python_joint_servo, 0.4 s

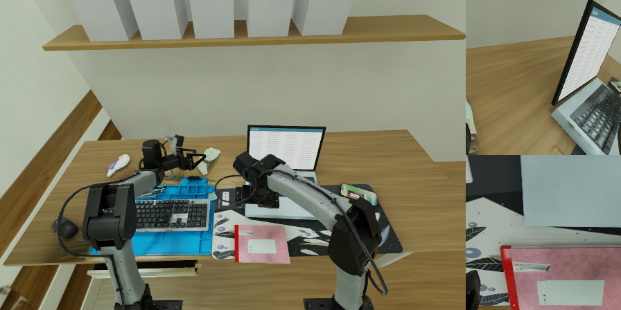R joints 40 111 99 -72 2 42, 307 -52 126, 10 5 -99, -4 -100 -5, 98. L joints 2 118 76 21 58 -11, 520 172 168, 51 -84 -19, -70 -54 48, 98. Camera -51 12 806, 66 1 -75, -1 -100 -2
right.servo_j([0.693, 1.938, 1.727, -1.250, 0.026, 0.733])
right.gripper.move(0.098)
left.servo_j([0.037, 2.059, 1.321, 0.365, 1.019, -0.189])
left.gripper.move(0.098)

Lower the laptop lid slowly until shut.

right.servo_j([0.650, 2.018, 1.753, -1.351, -0.025, 0.681])
left.servo_j([-0.072, 2.199, 1.551, 0.416, 0.968, -0.212])
